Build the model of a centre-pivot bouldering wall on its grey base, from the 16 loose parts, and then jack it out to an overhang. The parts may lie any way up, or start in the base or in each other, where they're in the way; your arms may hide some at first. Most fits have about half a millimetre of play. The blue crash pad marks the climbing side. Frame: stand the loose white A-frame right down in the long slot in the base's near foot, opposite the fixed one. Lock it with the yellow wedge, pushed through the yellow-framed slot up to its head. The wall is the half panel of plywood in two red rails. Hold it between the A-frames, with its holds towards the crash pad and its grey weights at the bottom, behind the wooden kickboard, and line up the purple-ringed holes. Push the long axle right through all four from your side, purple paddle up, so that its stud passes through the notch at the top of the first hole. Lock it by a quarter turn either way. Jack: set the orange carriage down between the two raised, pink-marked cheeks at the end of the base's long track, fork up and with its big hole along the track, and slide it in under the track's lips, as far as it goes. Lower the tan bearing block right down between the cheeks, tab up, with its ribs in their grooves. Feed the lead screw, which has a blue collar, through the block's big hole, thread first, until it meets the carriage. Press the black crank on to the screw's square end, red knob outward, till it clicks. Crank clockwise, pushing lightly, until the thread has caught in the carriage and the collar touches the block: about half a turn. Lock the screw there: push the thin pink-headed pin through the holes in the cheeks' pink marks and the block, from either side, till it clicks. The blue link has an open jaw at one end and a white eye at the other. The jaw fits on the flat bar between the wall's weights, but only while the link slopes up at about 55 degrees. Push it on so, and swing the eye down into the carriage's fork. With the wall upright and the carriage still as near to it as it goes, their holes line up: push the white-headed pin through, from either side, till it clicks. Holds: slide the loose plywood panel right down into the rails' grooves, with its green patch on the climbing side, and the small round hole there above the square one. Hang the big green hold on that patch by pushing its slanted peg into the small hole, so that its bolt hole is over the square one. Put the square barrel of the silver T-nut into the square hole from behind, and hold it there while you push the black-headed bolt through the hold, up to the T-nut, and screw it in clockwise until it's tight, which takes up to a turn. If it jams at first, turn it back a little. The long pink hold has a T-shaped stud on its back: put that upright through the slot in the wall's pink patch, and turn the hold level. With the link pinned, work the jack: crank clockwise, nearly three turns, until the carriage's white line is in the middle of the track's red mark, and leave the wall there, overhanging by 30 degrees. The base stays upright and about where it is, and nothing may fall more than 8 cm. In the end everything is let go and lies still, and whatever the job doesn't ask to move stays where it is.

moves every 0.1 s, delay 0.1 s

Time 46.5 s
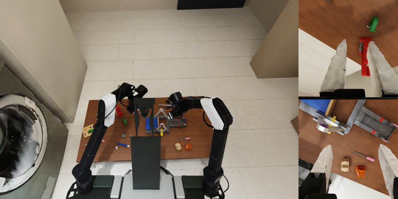C555 R529742383483595525585502552060 L470734393506600506436509423029

R442532478490483493500 L453471516497468490500
R444532471491482493500 L454470513498468490500
R447533468492482492500 L456470512499467489500
R450535462493482492500 L457466510499467489500
R453536460494482493500 L458464509500467489500
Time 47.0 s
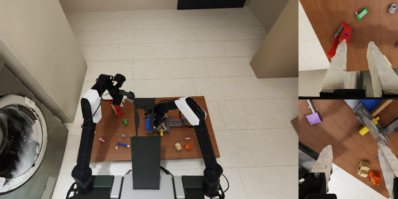C555 R503758370492599507566501575060 L449720399522597508492510401029

R461540461495484493500 L461464507501467488500
R468543465497486494500 L462462505501467488500
R481543475498491496500 L465460502502467487500
R492541484499495497500 L467459501503467487500
R498529494 L469457497504468486500
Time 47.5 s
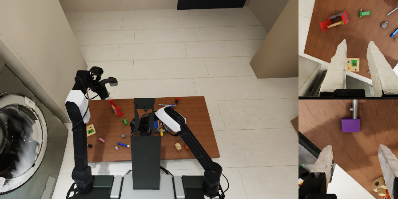C555 R489777355500600500550500587060 L434702402536590526552504415029

R502520498 L472456496505468485500
R501509500 L477456492505468484500
R501504500 L481456489506468483500
L490469485506474485500
L497481483505479487500
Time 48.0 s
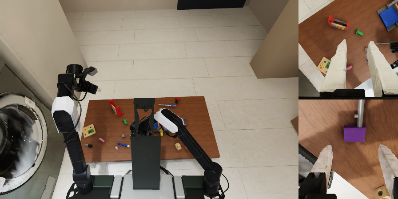C555 R490782354500600500550500587060 L425682400539574554588487455029

L506501482503486490500
L511513482503492493500
L517525479502497495500
L519531477502499496500
L522535472502501497500
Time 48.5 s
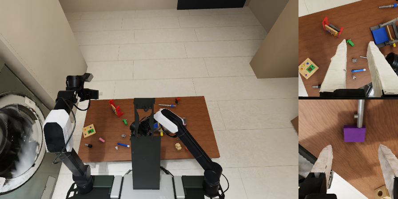C555 R490782355500600500550500587060 L429688392538566565593477470029

L523538469502502498500
L523537466502503498500
L521535465502503498500
L516528468502504499500
L513523472502504500500
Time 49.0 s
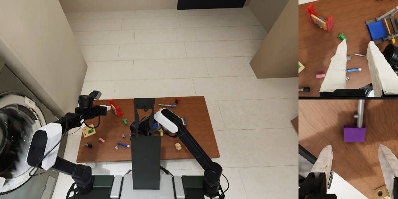C555 R490782354500600500550500587060 L438705378540563567592478467029

L508515481
L507511485
L504504493
L502501496
hold
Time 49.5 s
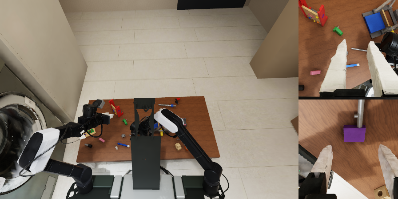C555 R490782354500600500550500587060 L440710373541562567591478465029

hold
R500505500
R500511499
R500518499
R499522499
R500519499
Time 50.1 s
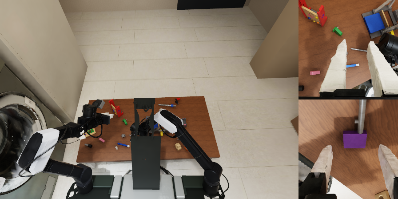C555 R490788354501600500550499587060 L440709372541562567591478464029

R501514499
R500506500500500501460
R499501500499500501460
R500499501500500500460
R500499501500500500469
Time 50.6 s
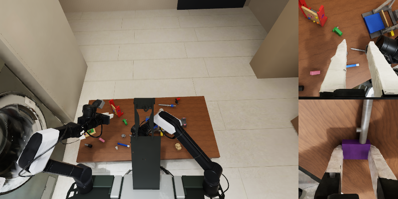C555 R490792354500600500549500587033 L440709372541562567591478464029

R499499501500500500469
R499499501500500500469
hold
hold
hold
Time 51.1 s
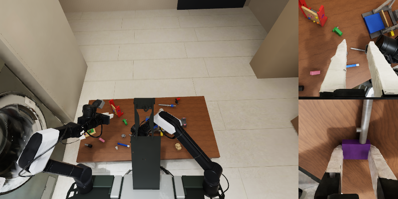C555 R489792354500600500549500587033 L440709372541562567591478465029

hold
R500492500 L502501507500502501540
R499484501 L505501514500503502540
R498473503 L507509530501506503540
R496463505 L509516540502510503538
R498452511500507502490 L500531552503510504525
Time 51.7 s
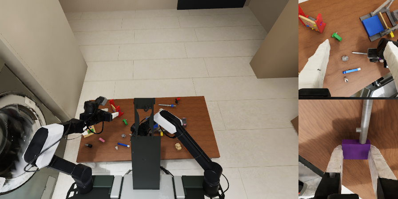C555 R490784354502600499549500587033 L444711381547561564587481454090

R502446517499514503490 L493539558505512503510
R509447527498521504490 L480549556505511504500
R517452533496526504490 L470553552505509504500
R524462536496530502490 L461555543506508503500
R527468537496532502490 L455556537507508502500
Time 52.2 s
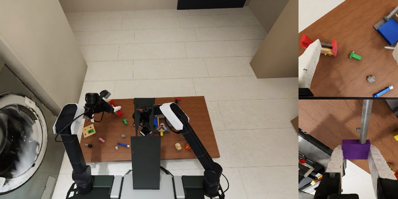C555 R496761365497600493578507562033 L437731406560554559574491433100

R528473534495532503490 L455555527506506502500
R531475534495533502490 L458553521505505501500
R533476533495533502490 L477545516503503501500
R533476531496533502490 L491539515502501501500
R535476529496534502490 L503524511
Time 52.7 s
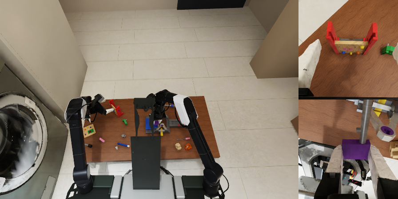C555 R511750379487598487599514507033 L424753416564550558568498427100

R536476527495533502490 L506515508
R538475525495533502490 L504507504
R537476523495534502490 L502502503
R538474520495534502490 L500501501
R539474518495534501490 L500502501
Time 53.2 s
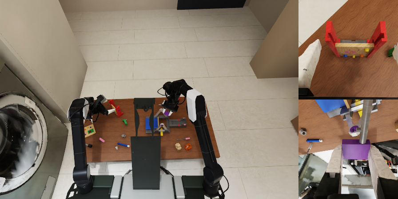C555 R528738390475596487584515448033 L425756418565549558567499426100

R539473513495533501490 L500502501
R538474510494533502490 L499502500
R534477503494529502490
R530481499494524501490
R523485492493519501490
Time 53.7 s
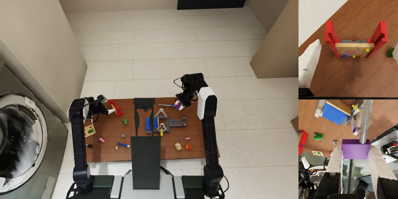C555 R544727393466594492545508411033 L425757418565549558567499426100

R519490489493515500490
R512495489494509500490
R506498490496504500490
R503500494
R501500497
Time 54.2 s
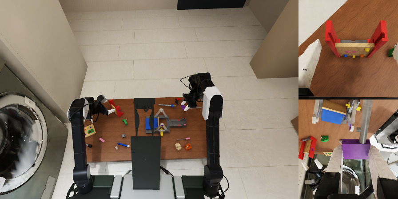C555 R549725388465593488532500405033 L425757418565549558567499426100

hold
hold
hold
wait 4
L503504504
L506508507
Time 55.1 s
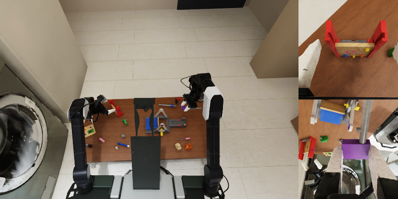C555 R550724388465593488532500405033 L425757419565549559567499426100

L510514509
L514517511
L513515509
L511511506
L507504504500500500460
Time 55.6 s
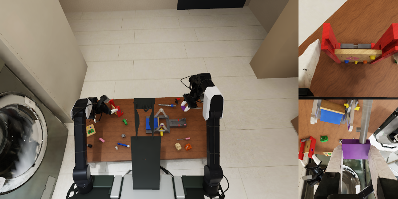C555 R550724388464593488532500405033 L429764423564549558568499426100

L504501502500500500460
L502499501500500500460
L502499500500501500460
L502499500501501500460
L502499501
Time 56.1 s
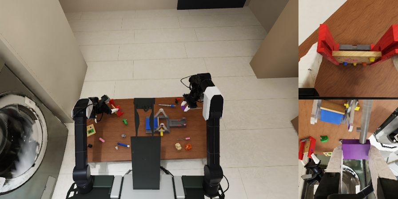C555 R550724388464593488532500405033 L429764423564550558568499426092

L502500500
L502499500
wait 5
L499493500
L499486499
L499473502
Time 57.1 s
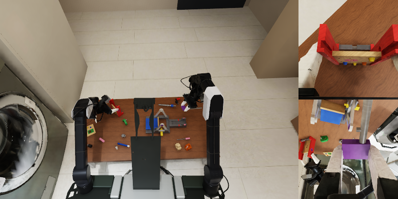C555 R550724388464593488532500405033 L430764422565550558567498426092

L499461507
L506444513502501500490
L513434515501502499490
L529430514501505499490
L541433512501507499490
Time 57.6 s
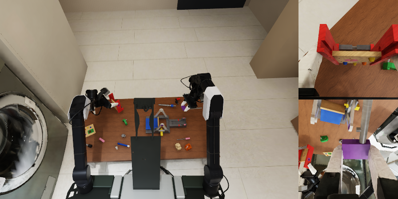C555 R550724388464593488532500405033 L435742426566552554566495425092

L555448505499510498490
L562461500498512498490
L567473494497513498490
L569480491498513498490
L569486485498513498490
